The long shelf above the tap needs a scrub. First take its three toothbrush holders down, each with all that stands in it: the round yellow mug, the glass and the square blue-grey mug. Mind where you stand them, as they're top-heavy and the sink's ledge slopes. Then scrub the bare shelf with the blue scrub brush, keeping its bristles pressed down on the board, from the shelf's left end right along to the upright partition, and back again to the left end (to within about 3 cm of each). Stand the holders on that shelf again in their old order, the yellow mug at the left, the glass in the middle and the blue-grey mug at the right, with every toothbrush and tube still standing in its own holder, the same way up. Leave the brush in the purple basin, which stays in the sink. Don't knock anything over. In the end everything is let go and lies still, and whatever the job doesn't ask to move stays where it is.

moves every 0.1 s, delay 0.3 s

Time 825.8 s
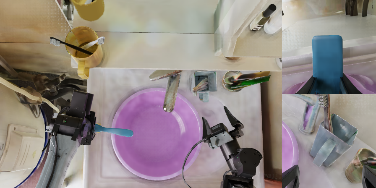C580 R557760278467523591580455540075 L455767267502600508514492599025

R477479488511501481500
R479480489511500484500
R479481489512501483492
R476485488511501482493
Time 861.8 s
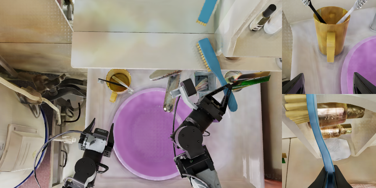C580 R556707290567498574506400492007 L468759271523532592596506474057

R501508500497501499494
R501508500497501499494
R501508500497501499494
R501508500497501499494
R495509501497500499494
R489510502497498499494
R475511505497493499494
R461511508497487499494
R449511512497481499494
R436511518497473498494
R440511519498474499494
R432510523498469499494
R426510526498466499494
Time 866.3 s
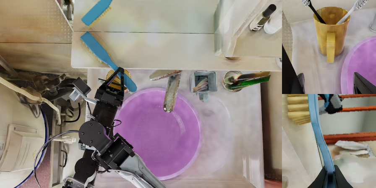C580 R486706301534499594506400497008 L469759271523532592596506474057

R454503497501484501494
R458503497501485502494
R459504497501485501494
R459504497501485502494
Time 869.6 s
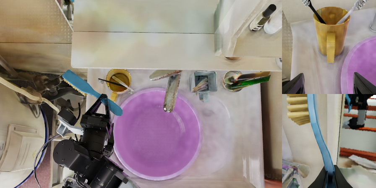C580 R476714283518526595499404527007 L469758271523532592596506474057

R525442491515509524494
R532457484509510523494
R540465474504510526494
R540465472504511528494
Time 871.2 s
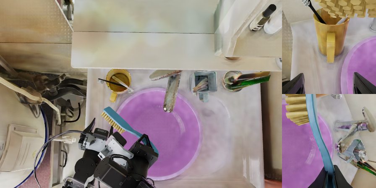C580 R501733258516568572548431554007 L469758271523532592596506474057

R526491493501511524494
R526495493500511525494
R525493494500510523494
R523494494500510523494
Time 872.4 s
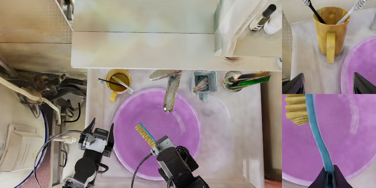C580 R524762244490592537581486557007 L469758271523532592596506474057

R507504509504505510494
R502507514505504507494
R497509522509504505494
R498518524508505504494
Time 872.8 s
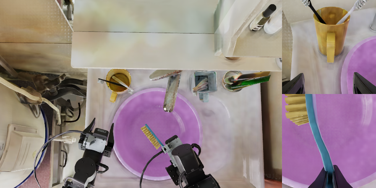C580 R526770243480593532584499554007 L469758271523532592596506474057

R499522523507505502494
R498520525507505502494
R498516525507506501494
R499513524507506501494
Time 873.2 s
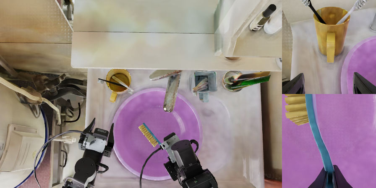C580 R524782245476592530584505554007 L469758271523532592596506474057

R499508524508506501494
R500505522508506501494
R501497518507506501494
R502495517507506501494
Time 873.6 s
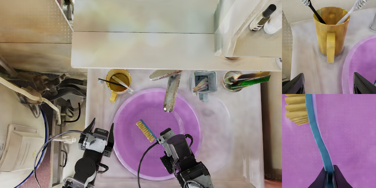C580 R522794250475592530584505554007 L469758271523532592596506474057

R501494518507506501494
R501494519507506501494
R501493518507506500494
R502491517507506500494
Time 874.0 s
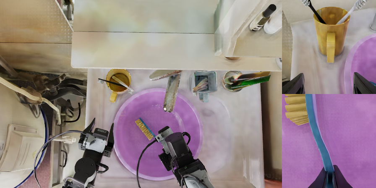C580 R521799252475592530584505554007 L469758271523532592596506474057

R502492517506506500494
R502493517506506500494
R502495518506506500494
R503493517506506499494
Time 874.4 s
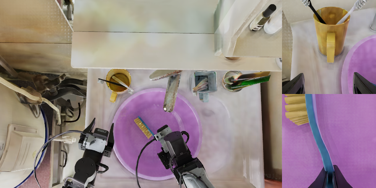C580 R520801253474592531584505554007 L469758271523532592596506474057

R503492517506506499528
R504491516506506499528
R503488516506506500519
R502480521509506501500
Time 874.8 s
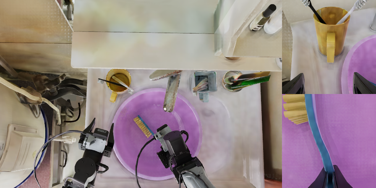C580 R520802254474591531584506554007 L469758271523532592596506474057

R502478522509506501500
R501479521509506501500
R500479520509504501500
R500483516507503501500
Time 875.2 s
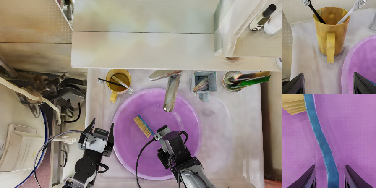C580 R520806252475593528584506554034 L469758271523532592596506474057

R500490510504502501500
R500496505
R499499502
hold
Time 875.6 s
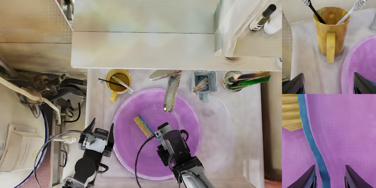C580 R520801256476590535586503551034 L469758271523532592596506474057

hold
hold
hold
R501494498
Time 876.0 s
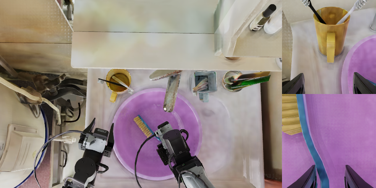C580 R520801257476590536586503550034 L469758271523532592596506474057

R503488495
R506474490
R509465485
R511455482
R512451480
R513447483
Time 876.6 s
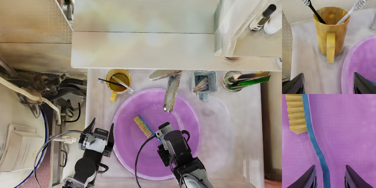C580 R520796256476590537586503550034 L469758271523532592596506474057

R514442489503499501500
R521454502508499503510
R528470511512500504510
R532486510510499503500
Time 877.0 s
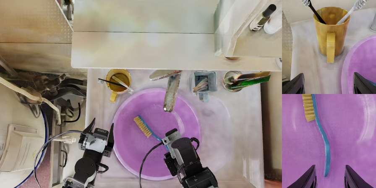C580 R526777249477590536587503549034 L469758271523532592596506474057

R532500509509498503510
R532511507508497504510
R531517507508496504505
R529518506508496504510
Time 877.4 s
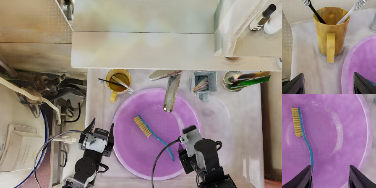C580 R534762255475583551590500544044 L469758271523532592596506474057

R528518506508495505510
R526520506507495505500
R526524506506495506510
R524525506506495507510
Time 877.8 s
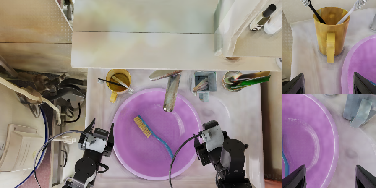C580 R548761263475571566592496540059 L469758271523532592596506474057

R524525506506495507500
R523525506506495508510
R522525506507495509509
R520525505506496509500
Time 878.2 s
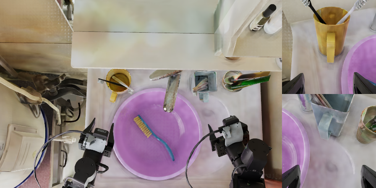C580 R563760272475555579593492535073 L469758271523532592596506474057

R508525498501495508500
R504524497499495508508
R506519500501496508508
R509519501501497508505
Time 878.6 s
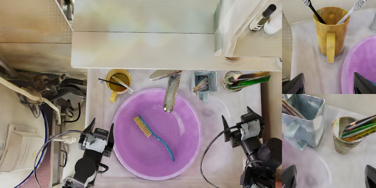C580 R574761279474541587594490533082 L469758271523532592596506474057

R507517502501497508500
R505513503501497507500
R504511503500498506500
R501512500499498505500
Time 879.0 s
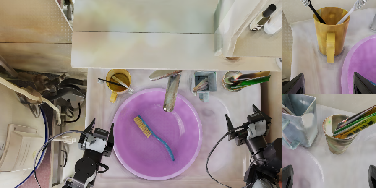C580 R579763281472535589594492533090 L469758271523532592596506474057

R501512500499498505500
R502513501499498505500
R504513501499498505500
R504513501499498505500
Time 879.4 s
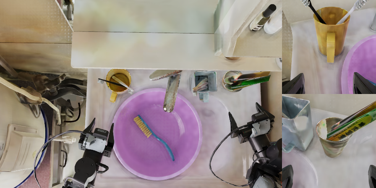C580 R581763282471531591594493533090 L469758271523532592596506474057

R502512500499498504500
R499513499498498504500
R497513498497498504500
R497513497497498504500
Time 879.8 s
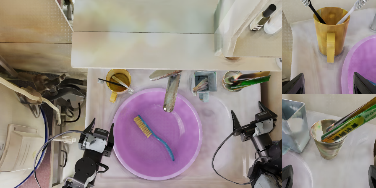C580 R584763284471528592594493532090 L469758271523532592596506474057

R497513497497498503500
R497513497497498503500
R497511498497498503500
R498506498
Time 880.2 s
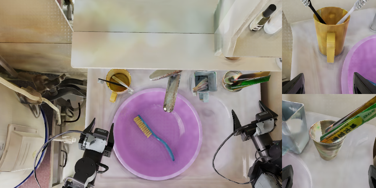C580 R584763284470527592594494532090 L469758271523532592596506474057

R499503499
hold
hold
hold
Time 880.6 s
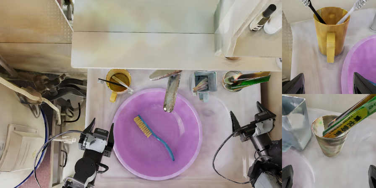C580 R583766283468528591594497534090 L469758271523532592596506474057

hold
hold
hold
R498502506
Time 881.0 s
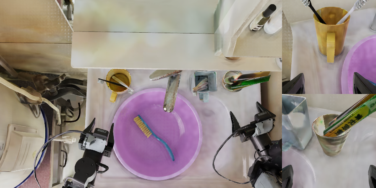C580 R583766283468529590594497534090 L469758271523532592596506474057

R497503511502500500500
R493506524504500500500
R488508534505500501500
R486508531504501502500
R488508532504502502500
R489506536505503502500
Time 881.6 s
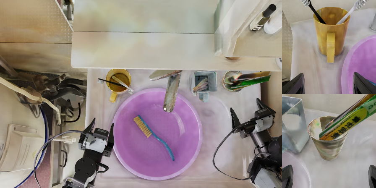C580 R583767288467525591594496535090 L469758271523532592596506474057

R491505531504503502500
R491505527503502503500
R492503526504502502500
R492502523504502501500
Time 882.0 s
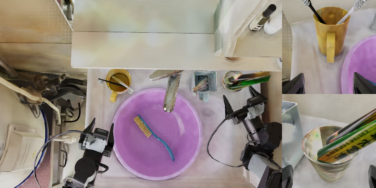C580 R578770299465519592593495536090 L469758271523532592596506474057

R492502517502502501500
R495501510
R498499506
R498499503500502500495
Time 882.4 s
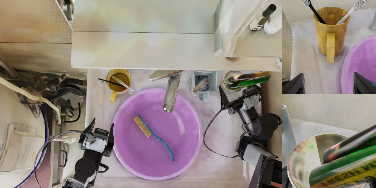C580 R576771306465515592593496536090 L469758271523532592596506474057

R497500502500502500495
R497500502
R497500502
R497500502
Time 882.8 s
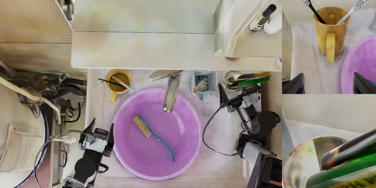C580 R576772308465515593593497535087 L469758271523532592596506474057

hold
R499500500501500499494
R500500500501500500494
R499501499500500500488
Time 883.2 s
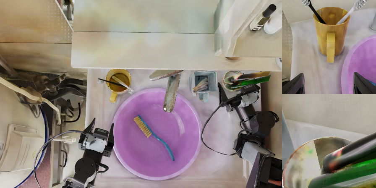C580 R575772309467515593594497534086 L469758271523532592596506474057

R499502499499500500488
R499501499499500500488
R499501499499500500488
R499501499499500500494
